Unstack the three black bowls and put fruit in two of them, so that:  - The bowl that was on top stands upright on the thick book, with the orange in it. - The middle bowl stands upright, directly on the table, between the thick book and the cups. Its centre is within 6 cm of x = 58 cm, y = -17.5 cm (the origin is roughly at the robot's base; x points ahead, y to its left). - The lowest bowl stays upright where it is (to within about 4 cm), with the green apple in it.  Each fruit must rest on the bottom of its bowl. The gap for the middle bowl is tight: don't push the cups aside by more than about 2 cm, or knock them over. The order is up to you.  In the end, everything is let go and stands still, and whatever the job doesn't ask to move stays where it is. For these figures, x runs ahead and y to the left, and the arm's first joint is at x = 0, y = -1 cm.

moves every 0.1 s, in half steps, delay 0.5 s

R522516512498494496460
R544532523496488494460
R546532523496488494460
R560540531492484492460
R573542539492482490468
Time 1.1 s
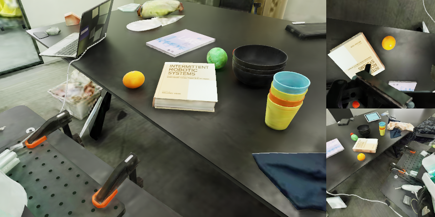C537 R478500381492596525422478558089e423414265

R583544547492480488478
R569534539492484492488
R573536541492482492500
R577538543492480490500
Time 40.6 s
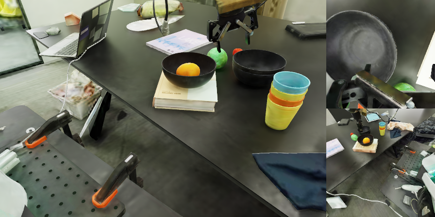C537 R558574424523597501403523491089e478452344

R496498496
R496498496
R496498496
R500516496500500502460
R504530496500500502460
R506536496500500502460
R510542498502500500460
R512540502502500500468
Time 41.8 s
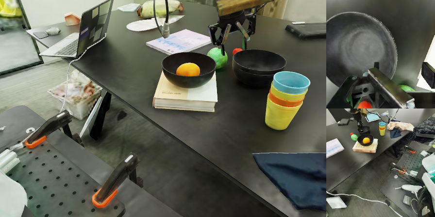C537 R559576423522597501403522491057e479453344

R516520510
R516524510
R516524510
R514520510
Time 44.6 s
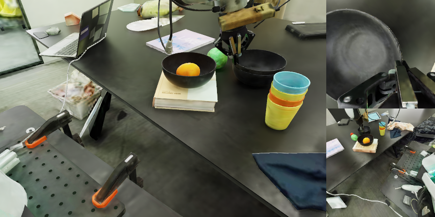C537 R561584423523597502403523491004e481460346

R492400490
R488408484
R484438482
R484466482494500504496
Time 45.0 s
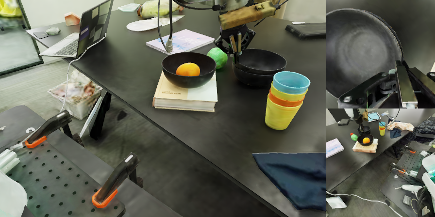C537 R562581424523597503403523491004e481458345

R484486482494500504496
R486496484
R488496486
R490496488
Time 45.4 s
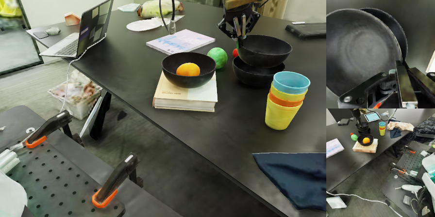C537 R563568425524597504403524491004e479452343

R492492490
R494492494
R496492496
R498496498
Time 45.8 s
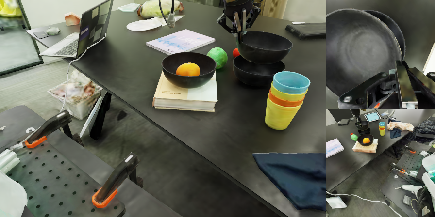C537 R562567424523597503403523491004e479450342

hold
hold
hold
hold
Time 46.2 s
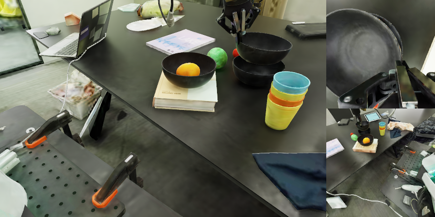C537 R561566423522598501403522491004e478450342

hold
hold
hold
hold
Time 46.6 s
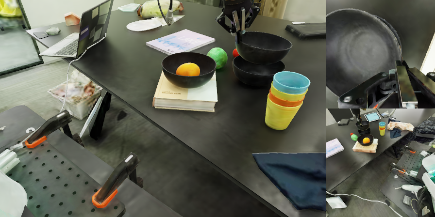C537 R561566423522598501403522491004e478448341

hold
R500470496
R496440492
R475412462502500498496
R455394431
R437414407500500498496
R430440393
R428464391500500496496
R445484417
R447494421502502494496
R447498423502502494496
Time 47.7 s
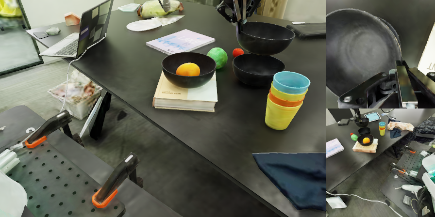C537 R558554419522597502403522491004e474440336

R443500417502502494496
R455496433504502494496
R453494431504504494496
R451494429506504494496
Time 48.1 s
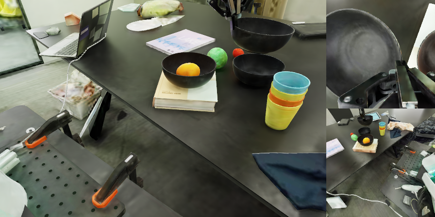C537 R550550406522597501403522490004e468429328

R445496421506504494496
R455494437506504494496
R453496435506502496496
R451496433506502496496
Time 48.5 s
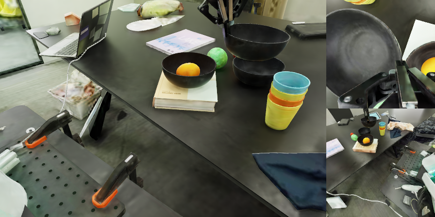C537 R543552396524597501403524489004e463424322

R447500425506502494496
R457496439506504494496
R459506439506504496496
R461516439506504496496
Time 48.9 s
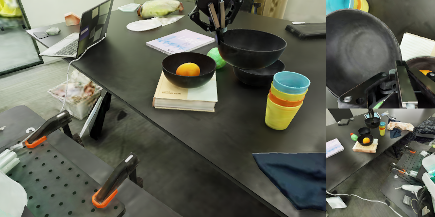C537 R536553386525597501404525489004e459420316

R459526433506502496496
R467522448506502496496
R477536456506504498496
R487548464506504496496
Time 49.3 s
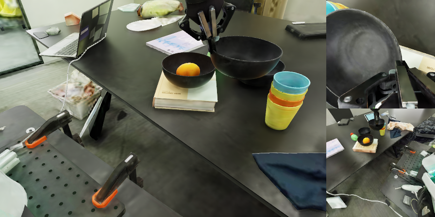C537 R530555376526596501404526489004e456417310

R495564462506504496496
R500556474506502498496
R510570486506504500496
R518576498
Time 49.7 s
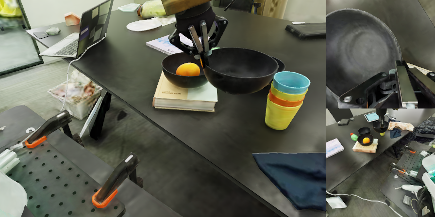C537 R525560367527596501404527489004e456416308

R524582504
R528568510
R532564514
R532556520
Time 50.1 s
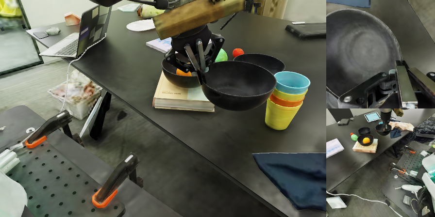C537 R524567360529596502405529490004e459418310

R532550520
R530544518
R528538518
R524532516
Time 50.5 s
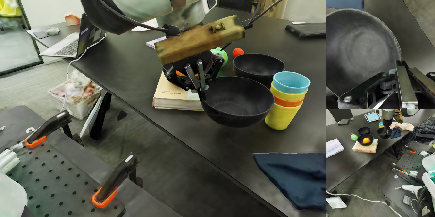C537 R525577358528596502404528491004e464422318

R522528516
R522526514
R522524514
R522524514
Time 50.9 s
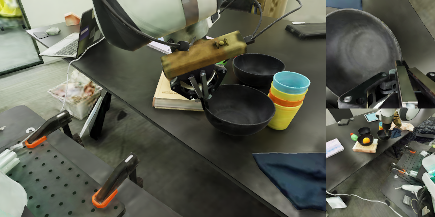C537 R527583359528596502404528491004e467427325

R520520514
R518514514
R516510514
R514506512
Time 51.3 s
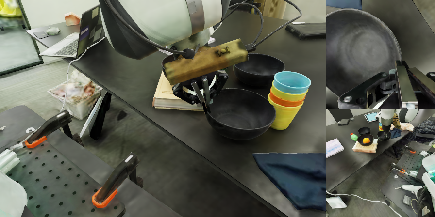C537 R528586359528596502404528491004e468430329

R512504512
R512504512
R512504510
R508504508
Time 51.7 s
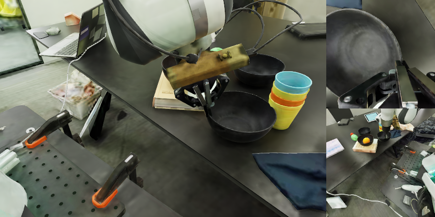C537 R529587359528596502405528491004e468432331

R504504504
hold
hold
hold
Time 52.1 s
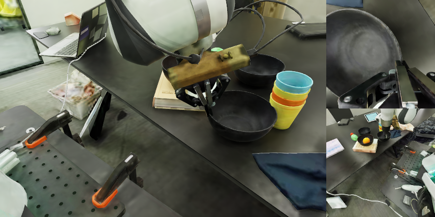C537 R530588360529596503405529491004e468433332

hold
hold
R498500498500498500531
R498500498500498500531
